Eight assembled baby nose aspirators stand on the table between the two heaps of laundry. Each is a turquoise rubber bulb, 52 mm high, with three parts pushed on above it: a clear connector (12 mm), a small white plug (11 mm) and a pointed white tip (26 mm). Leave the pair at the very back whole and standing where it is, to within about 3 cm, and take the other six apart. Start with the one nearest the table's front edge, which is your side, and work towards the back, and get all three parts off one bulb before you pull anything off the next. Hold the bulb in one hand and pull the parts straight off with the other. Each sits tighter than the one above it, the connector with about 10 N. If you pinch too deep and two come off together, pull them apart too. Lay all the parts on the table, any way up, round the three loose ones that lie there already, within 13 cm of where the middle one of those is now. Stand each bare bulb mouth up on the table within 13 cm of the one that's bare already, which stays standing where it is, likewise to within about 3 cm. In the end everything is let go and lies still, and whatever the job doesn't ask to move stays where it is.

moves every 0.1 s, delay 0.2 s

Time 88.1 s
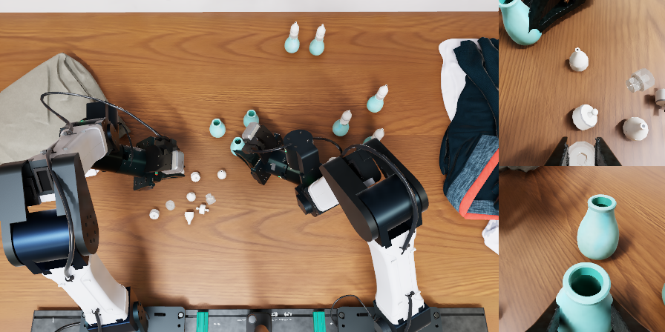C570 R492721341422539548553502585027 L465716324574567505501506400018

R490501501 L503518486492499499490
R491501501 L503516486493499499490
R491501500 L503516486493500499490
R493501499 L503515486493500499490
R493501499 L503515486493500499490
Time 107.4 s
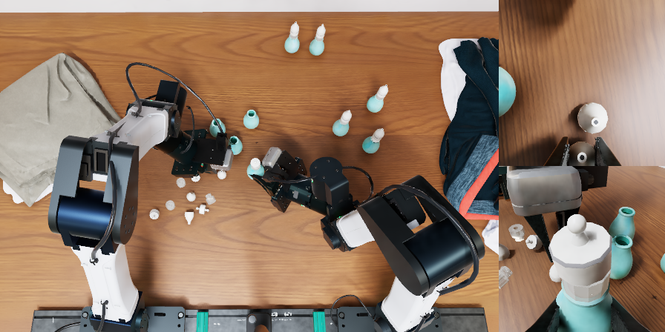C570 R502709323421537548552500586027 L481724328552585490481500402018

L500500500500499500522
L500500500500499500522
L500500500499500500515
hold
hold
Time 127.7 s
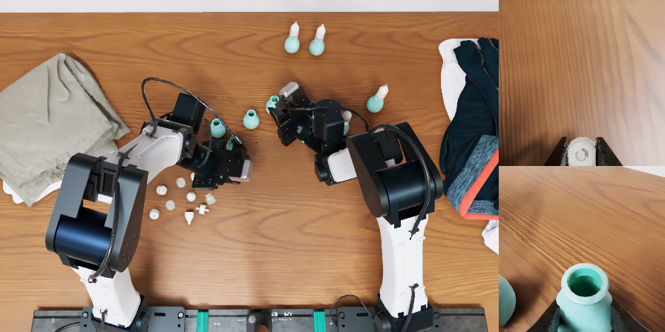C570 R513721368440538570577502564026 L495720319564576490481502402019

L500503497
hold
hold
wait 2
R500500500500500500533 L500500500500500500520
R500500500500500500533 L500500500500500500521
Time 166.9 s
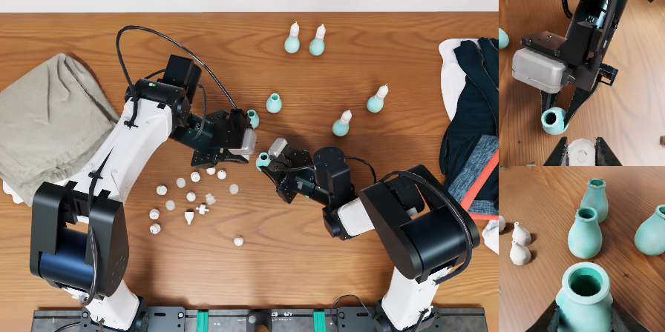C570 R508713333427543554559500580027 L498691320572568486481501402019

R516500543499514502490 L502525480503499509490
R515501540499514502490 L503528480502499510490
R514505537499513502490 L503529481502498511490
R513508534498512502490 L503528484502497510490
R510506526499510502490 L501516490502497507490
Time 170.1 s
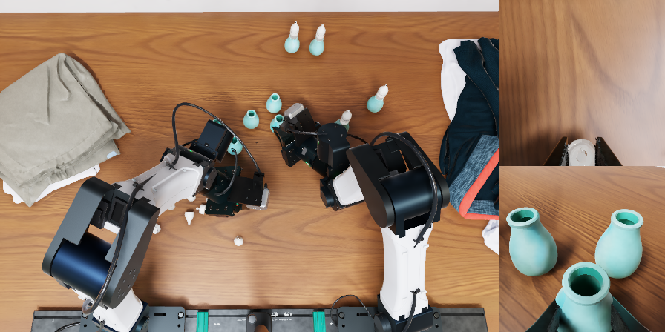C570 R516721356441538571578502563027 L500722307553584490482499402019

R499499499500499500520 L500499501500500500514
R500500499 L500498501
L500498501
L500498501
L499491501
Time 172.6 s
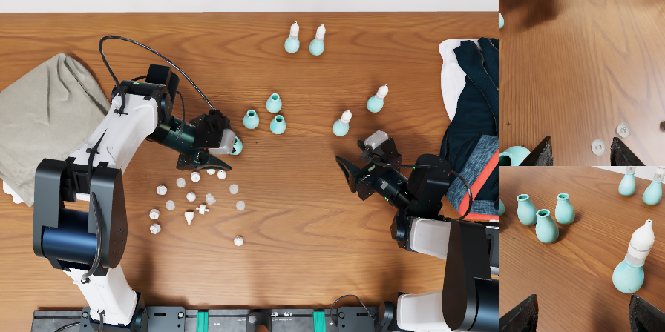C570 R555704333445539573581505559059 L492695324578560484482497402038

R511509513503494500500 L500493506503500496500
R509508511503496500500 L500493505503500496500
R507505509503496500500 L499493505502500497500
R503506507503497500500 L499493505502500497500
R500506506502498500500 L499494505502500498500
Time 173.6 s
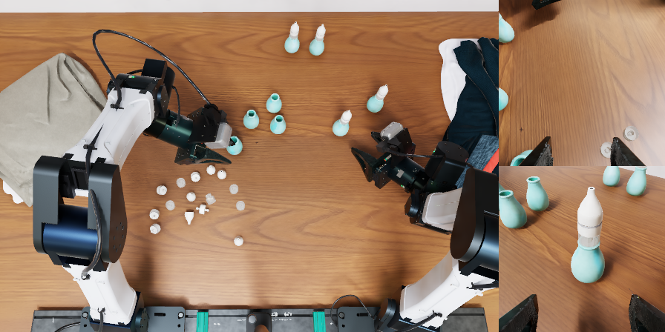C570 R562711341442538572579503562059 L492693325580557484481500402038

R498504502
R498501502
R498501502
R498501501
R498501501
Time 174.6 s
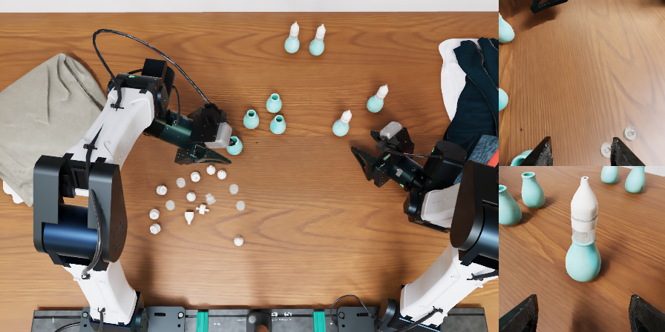C570 R562713342442537572579502562059 L492692326580557484481500402038

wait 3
R493504509
R486509517
R483514521
R487515519498502500500
R493513516498504499500
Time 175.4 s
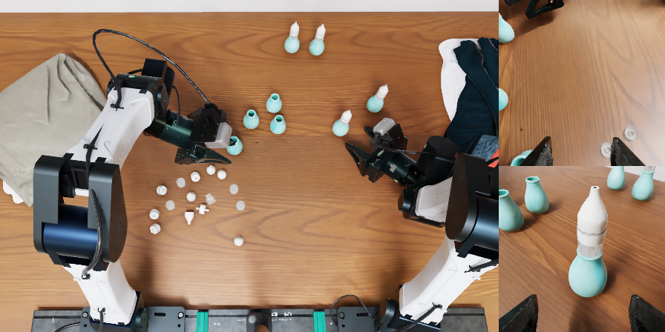C570 R557715346439535571576501565059 L492692326580557484481500402038

R496511514498504499500
R498509512498504499500
R501507508499504499500
R501506507499504499500
R501506507499503499500
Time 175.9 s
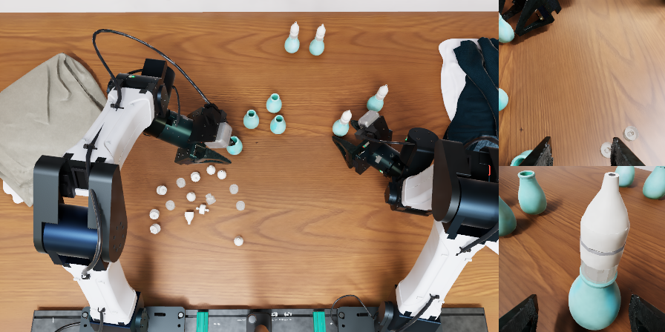C570 R553718351439536571576502565059 L492692326580557484481500402038

R499507508499503499500
R499506508499503499500
R499507507499503499500
R501505506499503499500
R503505504499503499500
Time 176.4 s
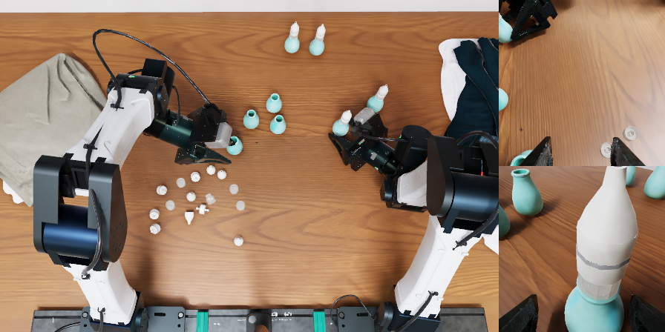C570 R551720353439536571576502565059 L492692326580557484481500402038

R504503502499503499500
R504503502
R504503501
R503503501
R503502501
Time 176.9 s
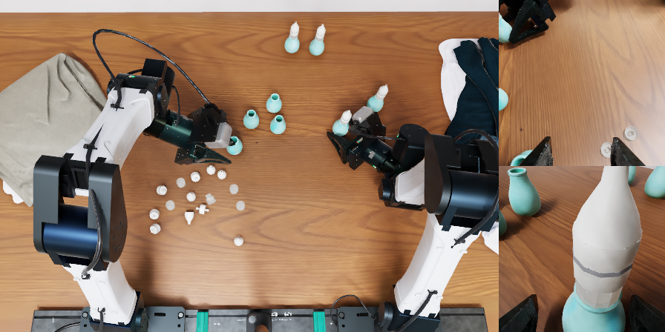C570 R551720354440536571577502564059 L492692326580557484481500402038

R502502500
hold
hold
hold
hold
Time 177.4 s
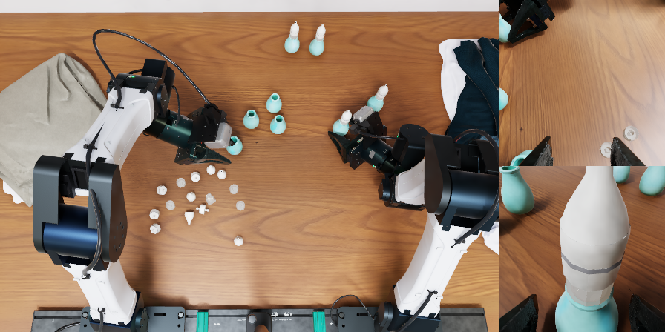C570 R552721355442537572578502562059 L492693326580558484481500402038

R500501499500500500460
R501501500500499500460
R501501500500499500478
R500500500500499500489
R500489500500499500490
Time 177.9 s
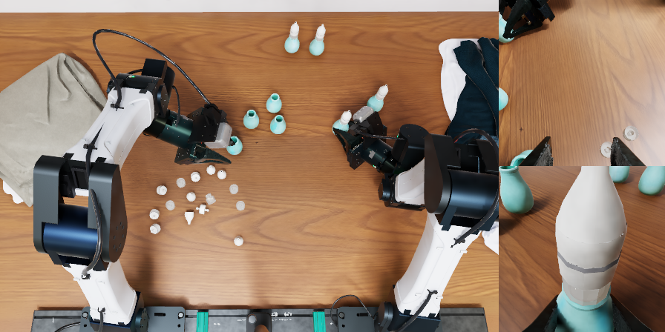C570 R552721355442537572578501562027 L492693326580558484481500402038

R501478500500498500491
R493470496500496500491
R486463493504494500490
R475464487506492500490
R464473478505490500490
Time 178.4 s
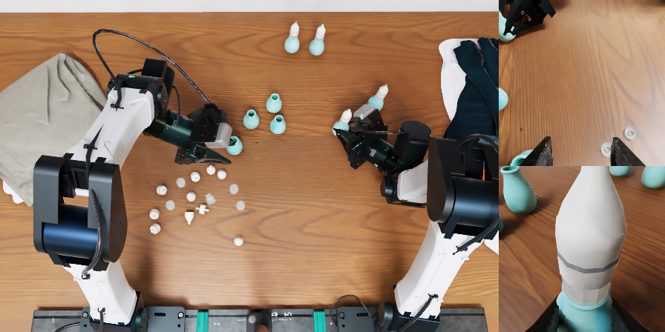C570 R551717354441540570578505563027 L492693326580558484481500402038

R463482474502491500490
R464486474502492500490
R466485476502493500490
R466487477502494500490
R466487478503494500490
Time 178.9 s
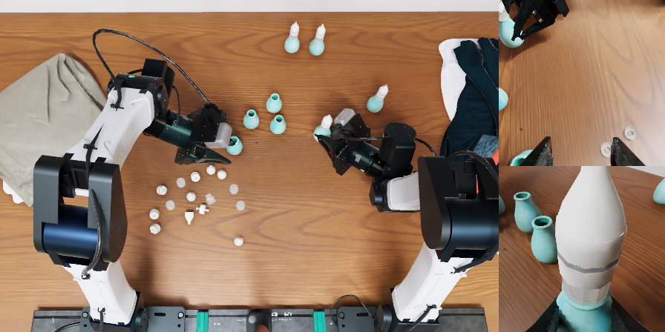C570 R536712345432539563569503572027 L492693326580558484481500402038

R466489478503495500490
R467490478502495501490
R467491477502495501490 L505499499
R467491478502496501490 L509499498
R467491478501496500490 L513499497
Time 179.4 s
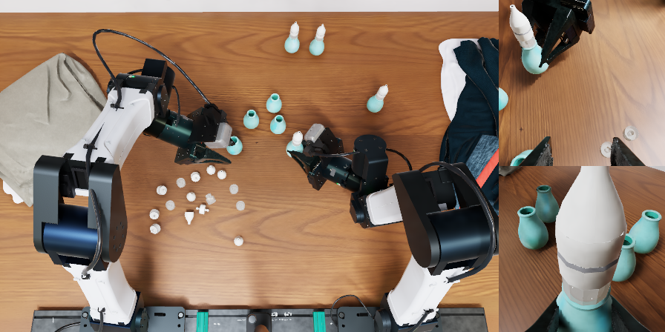C570 R520711335426538555560502580027 L492693326580558484481500402038

R471491481501497500490 L518499495
R476490484502498501490 L522499492
R481492487502499501490 L521499489
R486492490502499501490 L517498487
R490493492 L516497487
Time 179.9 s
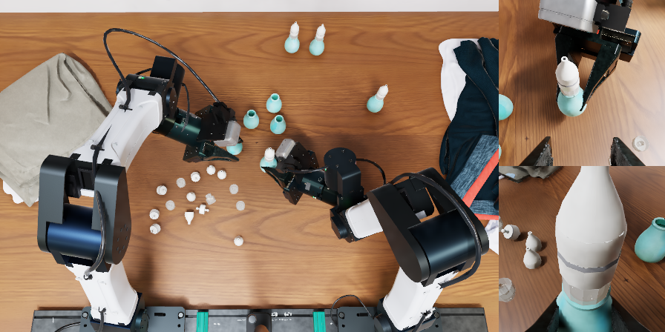C570 R507710327421538549553502585027 L497693327580558485481501402038

R492493493501500501490 L515495488
R493493494 L514494488
R494493494501500501490 L513494489
R496492496 L510494490
R499492497 L510495489
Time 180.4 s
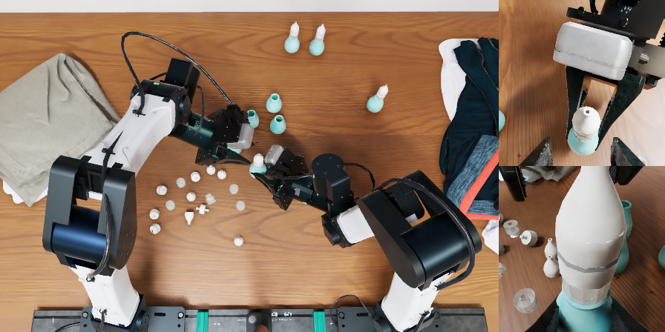C570 R502710324420538547552503586027 L502694326580558485482499402038

R501492499 L510495489
R501492499 L511495489
R501492499 L508494489
R501492499 L505494490
R500492499 L503494491
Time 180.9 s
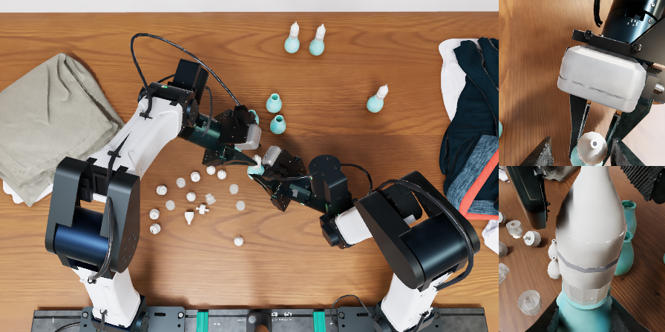C570 R502711324421539547552503586027 L505694325580558484482499402038

R500494499 L503495491
R500497499 L503495491
L503495491
L503495493
L502497496
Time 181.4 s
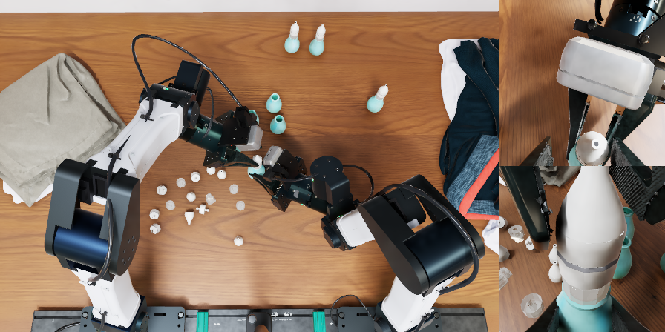C570 R502709323420537548552502585027 L505693324580558484482499402038

L501500498
hold
hold
hold
hold
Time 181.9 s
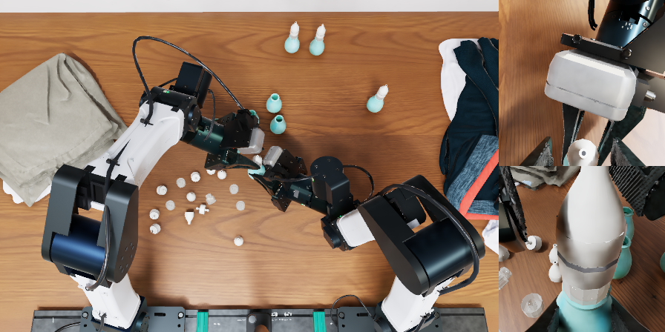C570 R502709323420537548552502585027 L506692323580558484481499402038

L500500500500500499472
L500500500500500499472
L500500500500500500486
L500499500500500500492
L500495501500500500492
L499490501500500500492
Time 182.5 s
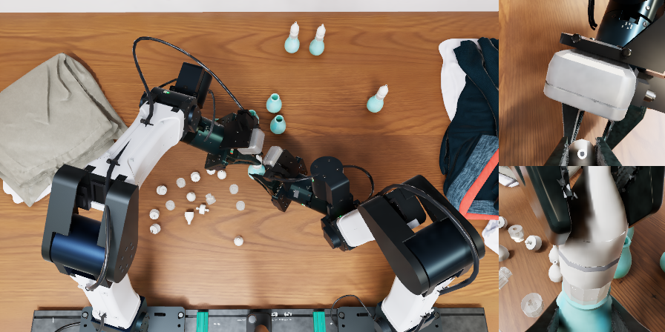C570 R502709323420537548552502585027 L506693323580558484481500402018

L499484502
L499478503
R501500502 L498474506503500498490
R502502502 L497472508504500498490
R502502502 L491476504504500498490
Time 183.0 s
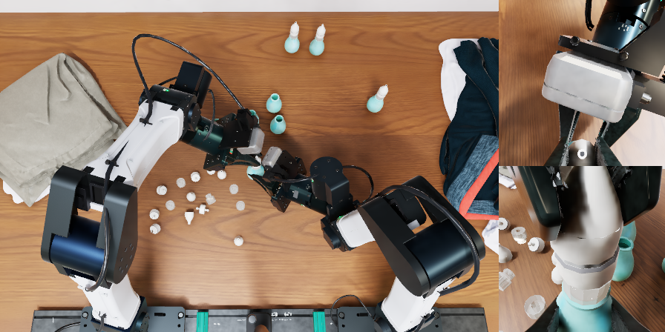C570 R501708323420536547551502586027 L505690322579559483481496402018

R501502502 L486482501505500498490
R501502501 L482495491505500499490
R500502501 L481507480504500500490
L483514476
L485518476503500501490
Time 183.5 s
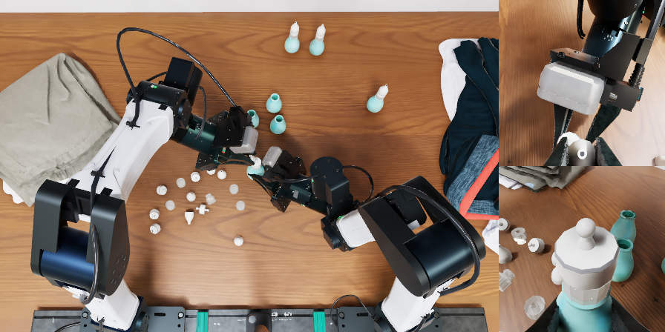C570 R501708323420536548552501586027 L501686317579559484482497402018

L485521475503500502490
L484524471502500503490
L487517481502500503490
L488519482502500503490
L488522480503500503490
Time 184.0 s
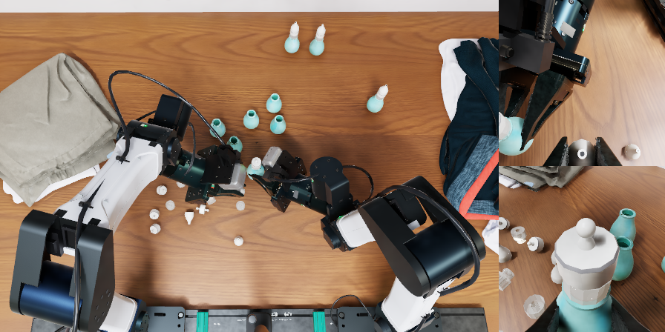C570 R502708323420537548552502586027 L497695304578561483481498402018

L486528473501500503490
L489520481
L489521482501500503490
L490524480502499503490
L488529474501499503490
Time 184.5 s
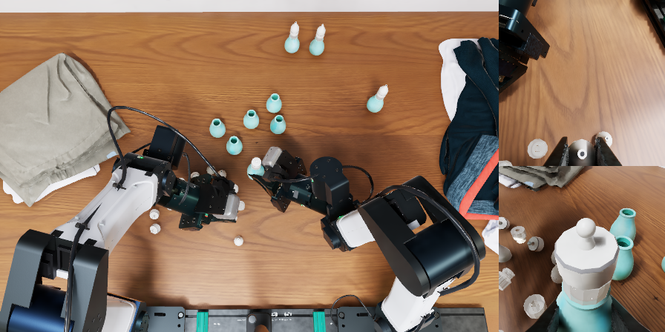C570 R502708323420537547552502586027 L493703295576563484481499402018

L490522481
L493521486499500503490
L494520490
L494521488500499503490
L494519489
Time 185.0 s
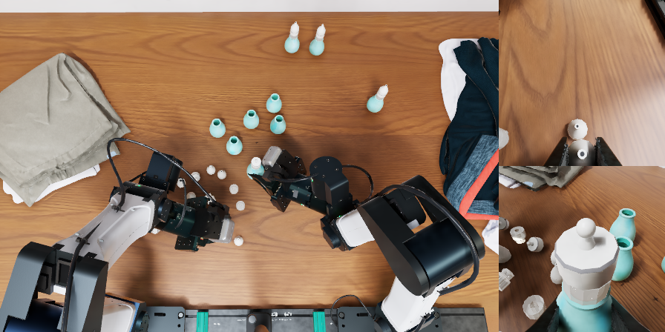C570 R501708323420537548552502586027 L490712287575565486481501402018

L495516491499499503490
L497511495
L498510497
L498511498
L498513497497500501490
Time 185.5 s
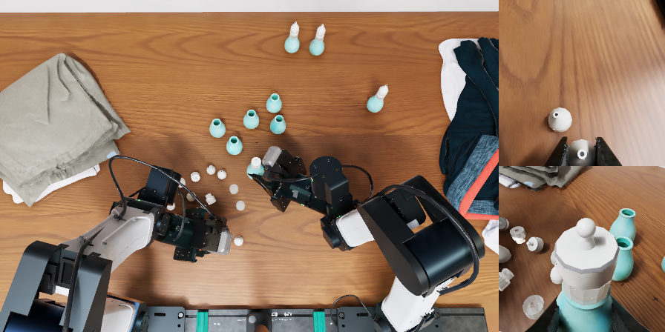C570 R501708323420537547552502586027 L489717284574566488482503402018

L498515495496500502490
L498514496497500502490
L498512496497500502490
L498510496496500502490
L499507496496500501490
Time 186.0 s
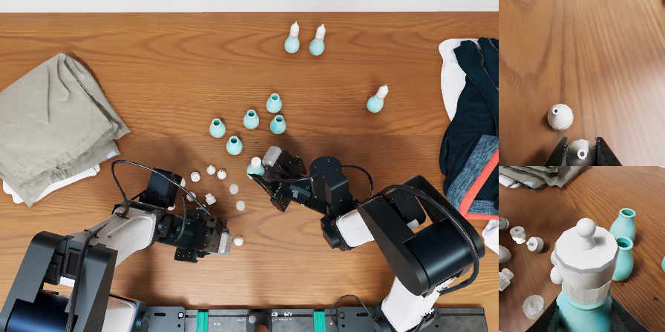C570 R501708323420537547552502586027 L489720284574566489482503402018

L499506497497500501490
L499505497
L499505497497500501490
L499504498
L499503499
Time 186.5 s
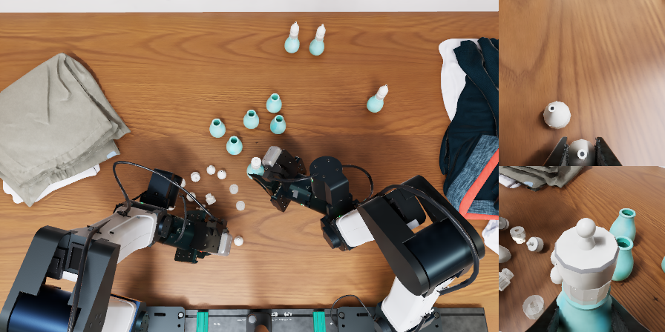C570 R501708323420537547552502586027 L489721284574566487482501402018

hold
hold
hold
hold
L500500501500500500521
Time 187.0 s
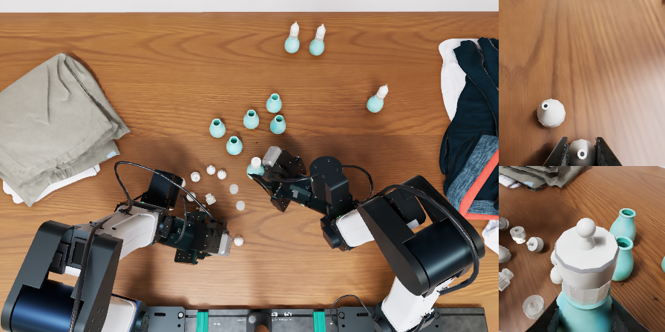C570 R501708323420537547552502586027 L489722283573566486482500402018

L500500501500500500521
L500500501501500500514
hold
hold
hold
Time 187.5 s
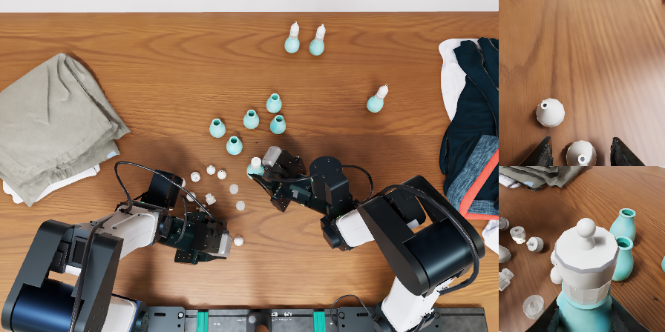C570 R501708323420537547552502586027 L489722283573567486482500402038

L497489501
L495478502
L496468515502500498500
L498462534507500496500
L502461549508501494500
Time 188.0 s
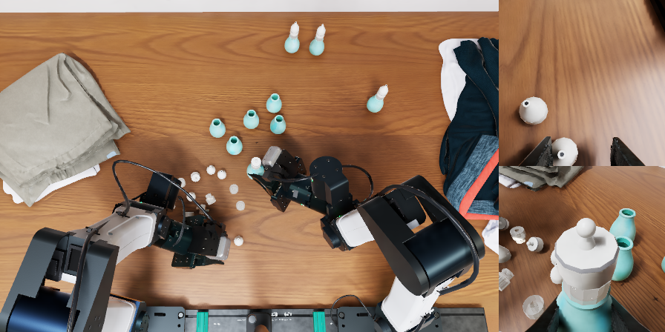C570 R501708323420537547552502586027 L487718281572567482482493402038

L506461556507502493500
L509467555505502493500
L509472550504501493500
L509476543503500494500
L510477542502500494500
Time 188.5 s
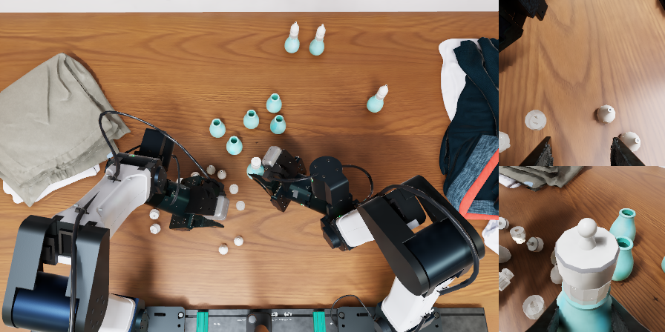C570 R501708323420537547552502586027 L489706300575565485481498402038

L512477543502500494500
L513479542502500494500
L517480538501500494500
L519482533500500495500
L518484527499500495500
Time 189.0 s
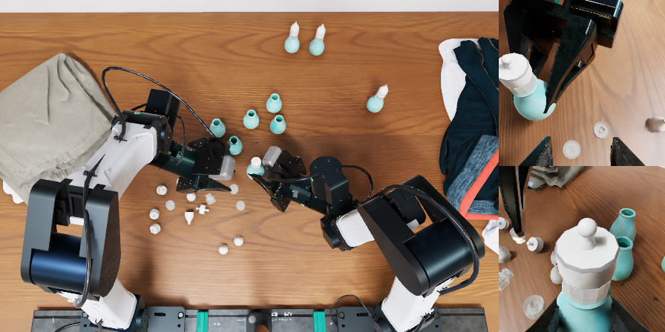C570 R501708323420537547552502586027 L492699317577562486481502402038

L521487515498500496500
L522491507498499496500
L521492503498499497500
L519493502498499497500
L512493502498499497500
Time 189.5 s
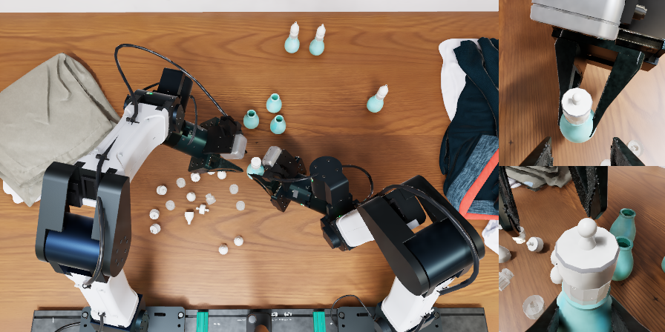C570 R501708323420537547552502586027 L499697323579560486481502402038

L511493501498499497500
L511494501
L513494500
L513494498
L513495498
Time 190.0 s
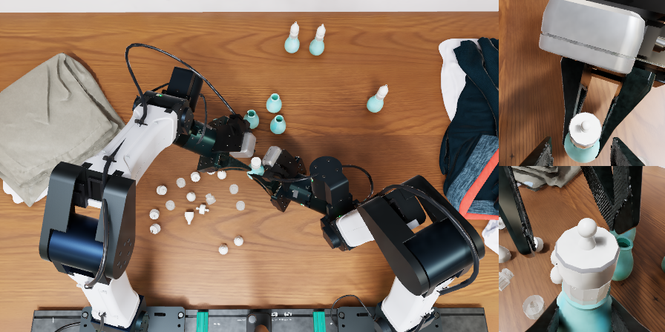C570 R501708323420537547552502586027 L503697323579559486482502402038

L509495498
L506495497
L504495498
L504496498
L504495498
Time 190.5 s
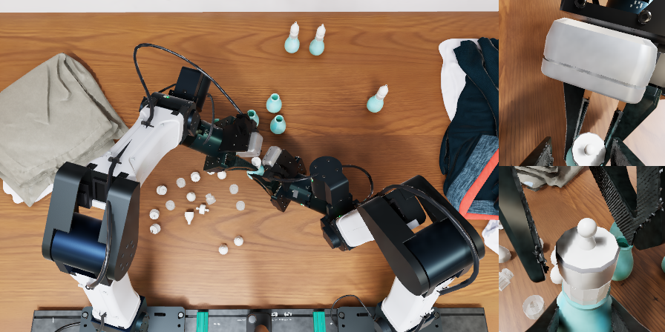C570 R501708323420537547552502586027 L505696323579559486482501402038

L504495498
L503496498
L502497499
L501497499
L501498500
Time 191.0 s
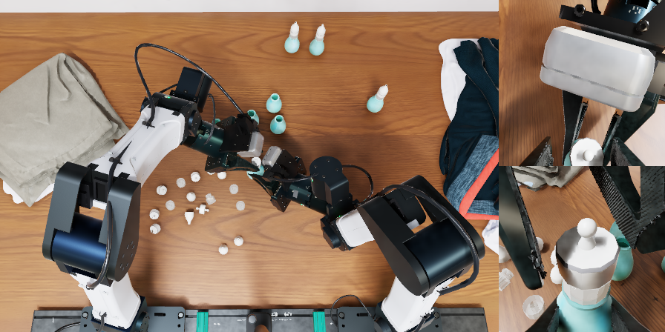C570 R501708323420537547552502586027 L506696323580558486482500402038

hold
hold
hold
L499497500501500500472
L499496499501500500472
L499497499501500500486
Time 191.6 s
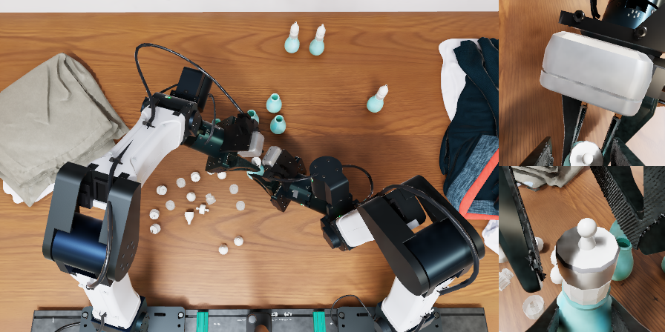C570 R501708323420537547552502586027 L506696323580558485482500402024

L499497499501500501491
L499491500501500501491
L498486500501500501491
L498479501
L498473503
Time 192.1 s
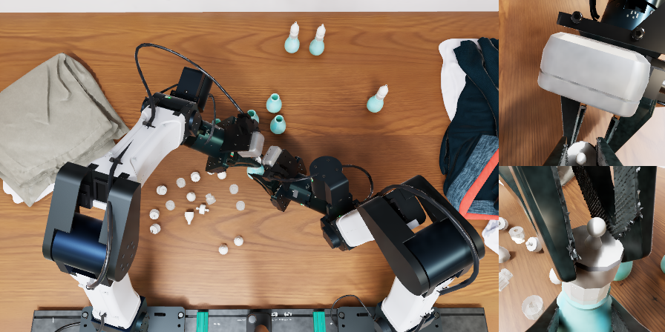C570 R501708323420537547551502586027 L506695322580558485482499402019

R502501502 L499468505504500498490
R504502502 L499465505504500497490
R504502502 L498467506504500497490
R502502499 L496474507504500498490
R501501498 L490483504504500500490
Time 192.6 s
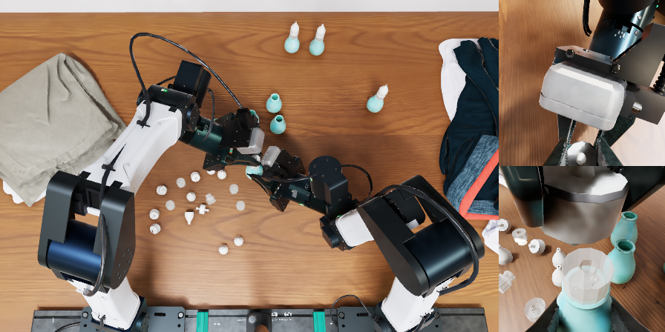C570 R501708324420537548552501586027 L505688321580558484482497402019

R501501498 L483489502505499501490
R501501498 L479502495506497503490
R500501498 L477516487506495506490
R500501497 L480524483503495507490
R500501497 L480530482501494509490
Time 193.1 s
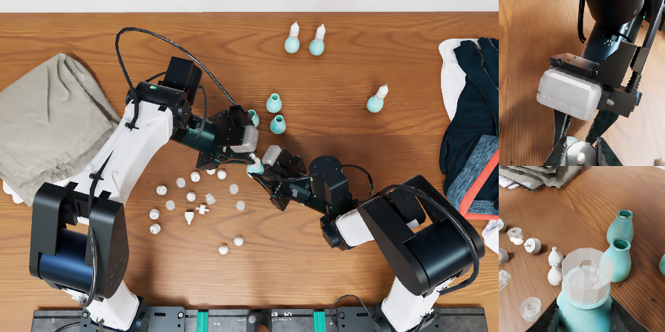C570 R501708324420537548552501585027 L502686318580559487483501401019

R500501497 L480534482500493510490
R499501497 L479537479499492511490
R499500498 L483527486498493509490
L485528486498493509490
L486533486499492509490
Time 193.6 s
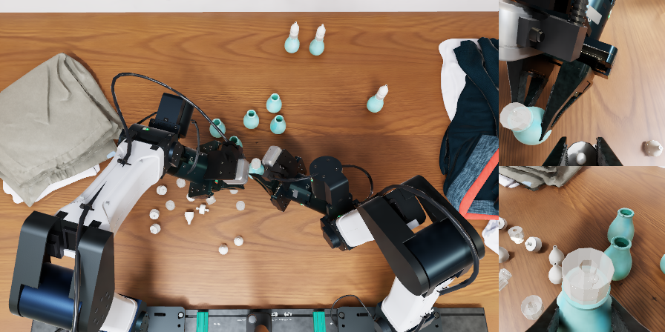C570 R502708323420537548552502585027 L496698309575566492489501401019

L484538481498492510490
L486530485497493509490
L489527488498494508490
L491525492500495507490
L491525490498495508490
